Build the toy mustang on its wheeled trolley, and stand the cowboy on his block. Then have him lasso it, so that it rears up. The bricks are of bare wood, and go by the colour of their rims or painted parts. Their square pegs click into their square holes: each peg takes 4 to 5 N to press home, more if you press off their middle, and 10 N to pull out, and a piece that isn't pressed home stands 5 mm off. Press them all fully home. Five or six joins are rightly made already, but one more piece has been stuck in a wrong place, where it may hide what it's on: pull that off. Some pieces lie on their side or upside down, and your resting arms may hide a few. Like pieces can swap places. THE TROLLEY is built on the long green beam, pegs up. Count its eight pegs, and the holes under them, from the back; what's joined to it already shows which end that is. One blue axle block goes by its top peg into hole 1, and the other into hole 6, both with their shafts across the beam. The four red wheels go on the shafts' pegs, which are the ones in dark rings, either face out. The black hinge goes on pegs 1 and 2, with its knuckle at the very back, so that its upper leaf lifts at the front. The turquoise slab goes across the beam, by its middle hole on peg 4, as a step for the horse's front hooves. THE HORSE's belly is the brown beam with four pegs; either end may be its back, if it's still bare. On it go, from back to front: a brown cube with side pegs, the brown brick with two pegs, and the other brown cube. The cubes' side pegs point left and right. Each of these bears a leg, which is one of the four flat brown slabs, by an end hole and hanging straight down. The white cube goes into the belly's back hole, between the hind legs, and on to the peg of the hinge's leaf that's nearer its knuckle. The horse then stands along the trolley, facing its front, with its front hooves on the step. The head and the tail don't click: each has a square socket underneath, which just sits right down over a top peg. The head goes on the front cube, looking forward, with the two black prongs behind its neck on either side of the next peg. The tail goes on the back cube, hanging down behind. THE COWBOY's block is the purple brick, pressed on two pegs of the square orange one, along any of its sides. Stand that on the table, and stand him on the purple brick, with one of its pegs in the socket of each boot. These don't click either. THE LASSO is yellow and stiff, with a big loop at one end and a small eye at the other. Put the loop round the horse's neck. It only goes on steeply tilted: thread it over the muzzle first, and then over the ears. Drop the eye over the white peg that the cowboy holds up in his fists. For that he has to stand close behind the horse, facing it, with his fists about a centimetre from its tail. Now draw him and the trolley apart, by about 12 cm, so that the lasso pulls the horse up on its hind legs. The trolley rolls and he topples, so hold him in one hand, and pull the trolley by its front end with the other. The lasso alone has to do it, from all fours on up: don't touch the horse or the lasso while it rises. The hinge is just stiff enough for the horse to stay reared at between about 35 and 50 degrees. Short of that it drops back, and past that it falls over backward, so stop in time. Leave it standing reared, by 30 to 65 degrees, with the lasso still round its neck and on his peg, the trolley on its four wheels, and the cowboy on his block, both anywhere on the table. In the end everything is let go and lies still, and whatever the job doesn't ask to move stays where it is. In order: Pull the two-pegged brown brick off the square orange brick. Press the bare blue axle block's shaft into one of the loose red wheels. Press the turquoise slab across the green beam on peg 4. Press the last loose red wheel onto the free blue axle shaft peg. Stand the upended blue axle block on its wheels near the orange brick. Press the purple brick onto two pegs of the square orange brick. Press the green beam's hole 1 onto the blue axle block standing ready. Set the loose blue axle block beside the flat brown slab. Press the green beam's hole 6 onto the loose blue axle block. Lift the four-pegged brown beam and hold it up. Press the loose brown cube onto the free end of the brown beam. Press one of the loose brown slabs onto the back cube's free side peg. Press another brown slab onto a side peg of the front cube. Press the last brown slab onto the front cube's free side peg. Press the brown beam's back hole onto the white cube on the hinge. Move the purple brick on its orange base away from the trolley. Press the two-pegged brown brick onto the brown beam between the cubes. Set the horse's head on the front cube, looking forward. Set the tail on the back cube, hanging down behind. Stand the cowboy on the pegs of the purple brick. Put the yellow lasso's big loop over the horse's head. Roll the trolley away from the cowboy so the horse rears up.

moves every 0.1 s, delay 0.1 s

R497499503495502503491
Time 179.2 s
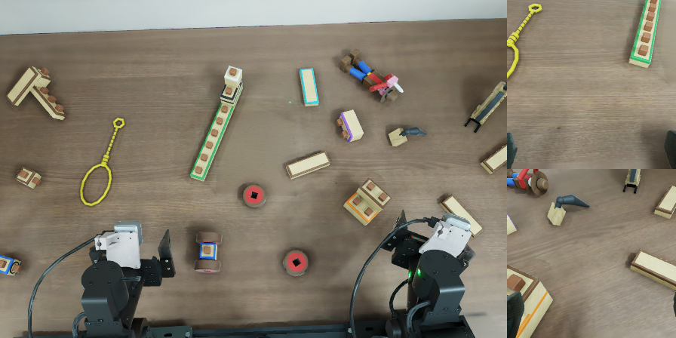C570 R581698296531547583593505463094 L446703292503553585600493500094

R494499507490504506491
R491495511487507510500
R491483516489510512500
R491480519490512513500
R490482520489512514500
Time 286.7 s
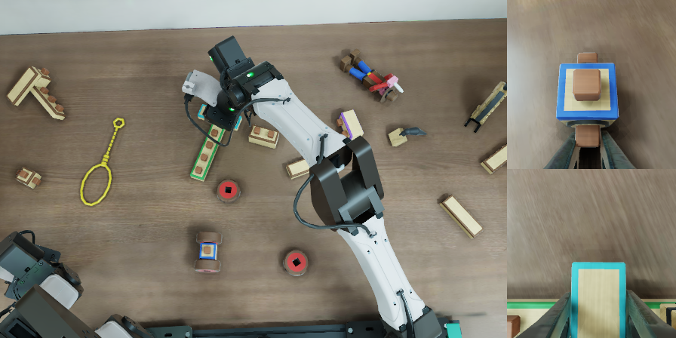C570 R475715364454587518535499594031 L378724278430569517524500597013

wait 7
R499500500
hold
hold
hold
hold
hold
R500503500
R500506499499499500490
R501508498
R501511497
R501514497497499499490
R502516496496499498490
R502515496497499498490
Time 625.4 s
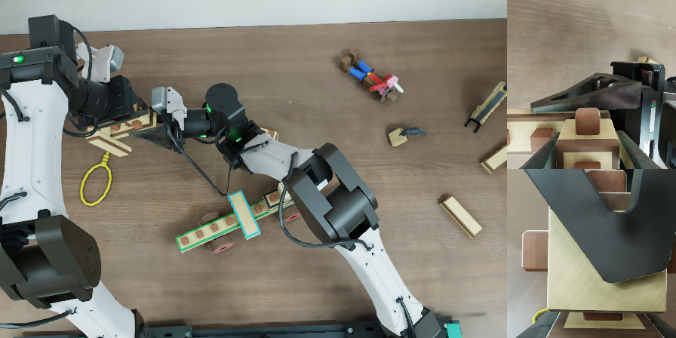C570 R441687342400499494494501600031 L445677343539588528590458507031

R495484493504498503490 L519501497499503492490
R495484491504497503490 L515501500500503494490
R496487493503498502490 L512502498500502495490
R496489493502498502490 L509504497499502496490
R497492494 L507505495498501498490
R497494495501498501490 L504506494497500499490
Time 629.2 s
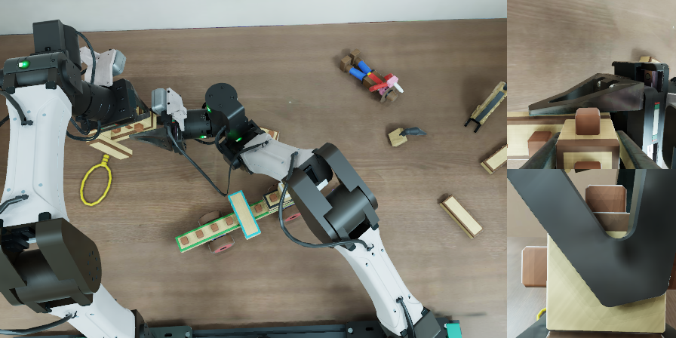C570 R441687341400500492492502600031 L446678343538588528591458508031

R495461498508501507490 L508520493492502499490
R495457497509501508490 L508522493491502499490
R495454497509501509490 L508523493491502498490
R495451496510501509490 L509524492491503498490
R494449496510500509490 L509525492490503498490
R494446495511500510490 L510527491489503498490
R494443495511500511490 L510528491489503498490
R494444495511500510490 L510527491489503498490
R494444495511501510490 L510527491489503498490
R494444495511501510490 L510527491489503498490
R494444495511500510490 L510527491489503498490
R494444495511500510490 L510527491489503498490
R494444495511501510490 L510527491489503498490
R494444495511501510490 L510527491489503498490
R494444495511500510490 L510527491489503498490
R496459496508500508490 L508521493492502499490
R498474498505500505490 L505515495494502499490
R498477498505500504490 L504513495495501499490
R499491500502501502490 L502507497497501499490
R501506501499501499490 L500501499499500500490
R501509502498501498490 L499499500500500500490
R501508501 L499500500500500500514
R501507501 L499500500500501500509
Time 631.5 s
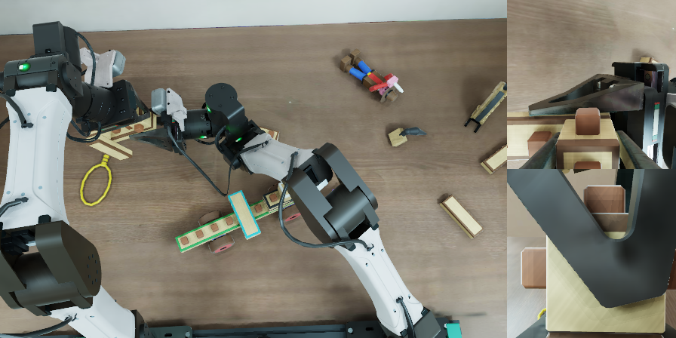C570 R441688341400500492492502600031 L446678342538588529591458509032

R501507502 L499500500500501500507
R501507502 L499497503
R501507502 L499497504
R501507502 L499497504
R501507502 L499497504
R501507502 L499496504
R501506502 L499497504
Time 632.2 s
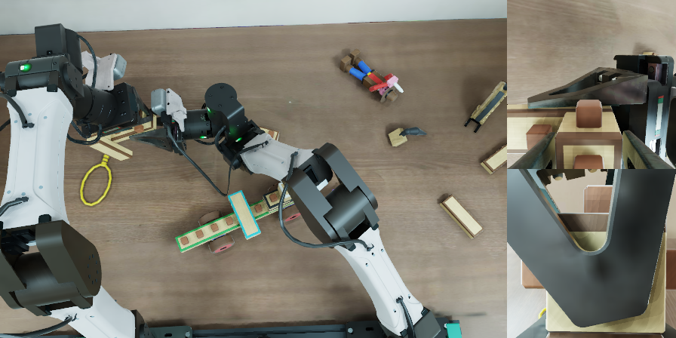C570 R441688341400501492492503600031 L446679341538589527591459510040

R501506501 L493484502
R501506501 L487472500
R501506500 L481459505506500500500
R501506500 L477455510508500501500
R501506500 L481472509505493499507
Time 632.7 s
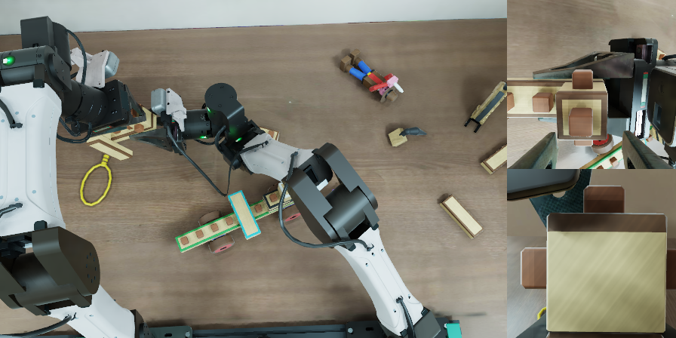C570 R441688341400501492492503600031 L444671337538589524591459511040

R501506500 L486489508503487497507
R501507497507500500490 L490500505499480495500
R501508494514500501490 L491501499497476494500
R502509491520500501490 L491496496498474494500
R502510489523500501490 L490492495499473495500
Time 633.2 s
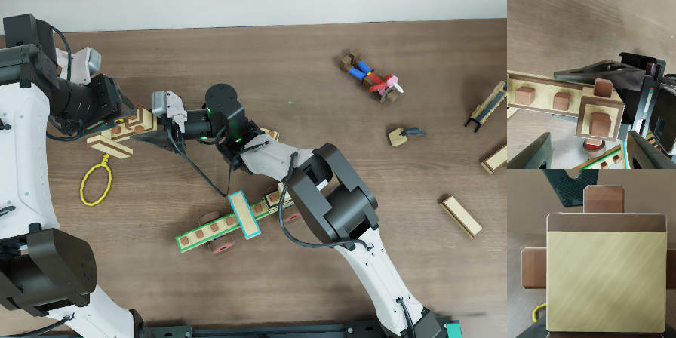C570 R441688341400500492492495600031 L441671338536589528586457527046

R501508487525500501490 L490492495498472495500
R500504485526500502490 L489495496497472495500
R499500487519500502490 L489497497496472495500
R498495490512500502490 L488498497496472495500
R499491494507500502490 L488497497497472495500
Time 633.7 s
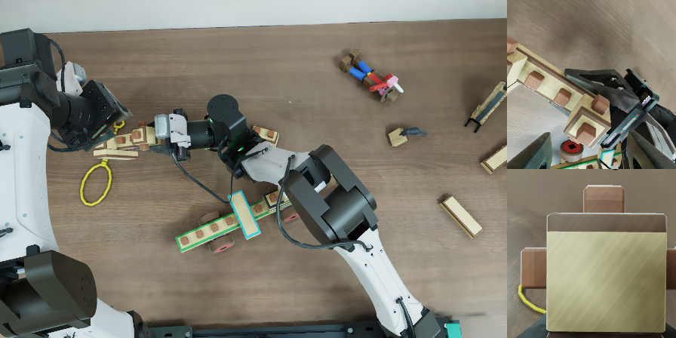C570 R441693338400502493493470595031 L439672335531589532571455554046

R500491495504500502490 L488496496497471496500
R500491494503499501490 L488496496497471496500
R500492494 L487496496497471496500
R500492494 L488497496497472496500
R500492494 L488498497497472496500
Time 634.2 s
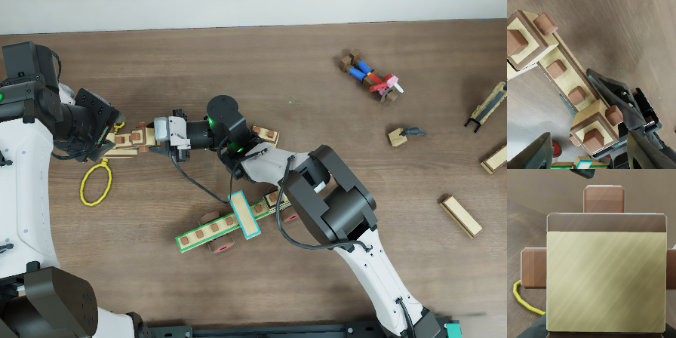C570 R441693338400502494493465594031 L437675332524591535545458579046

R500492494 L488498497498472496500
R500492494 L488498497498471496500
R500492494 L490495498499479497500
R499490496 L490495499499479497500
R499490497 L490496499499478497500
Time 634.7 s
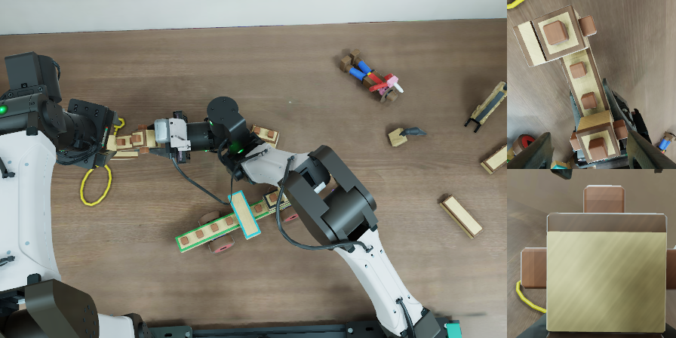C570 R441694338400502493493466594031 L436677330520592535521461590046

R500491498 L490496499500482498500
R500492498 L490496499500481498500
R500492498 L490496499499479498500
R500492498 L491495499500482498500
R500492498 L492494501501487499500
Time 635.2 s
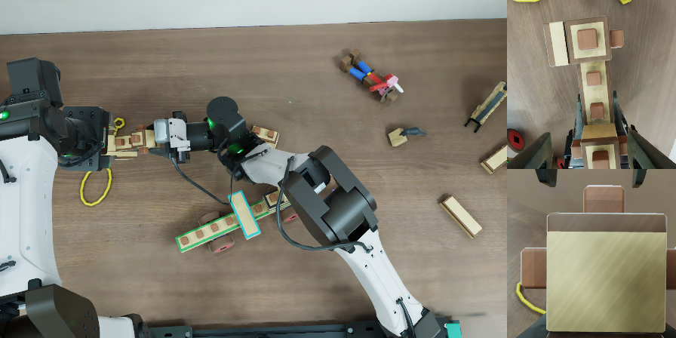C570 R441693337400502493493465594031 L434678328516593534500466594046

R500493498 L493493502503492500500
R500496499 L493492503503495501500
L494492503503496501500
L494492503503497501500
L494492504504497501500
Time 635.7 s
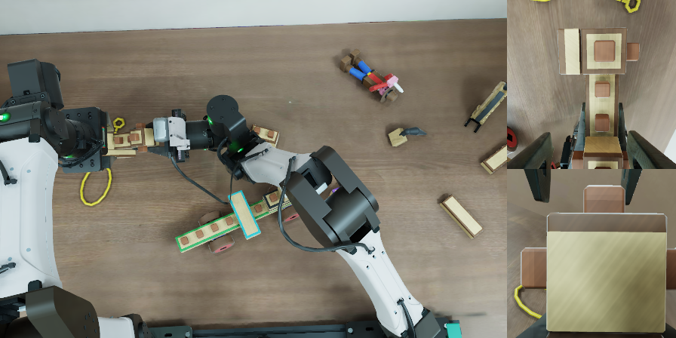C570 R441691337400501493493464593031 L434679328514593534493467594046

L494492504504498501500
L495492503503498501500
L495492503503498501500
L495492503503498501500
L494492503503498501500
L494492503503498501500
L495492503503498501500
L495492503503498501500
L495492503503498501500
L495492503503498501500
L494492503503498501500
L494492503503498501500
L495492503503498501500
L495492503503498501500
L495492503503498501500
L495492503503498501500
L495492503503498501500
L495492503503498501500
L497493503503499501500
L498494504
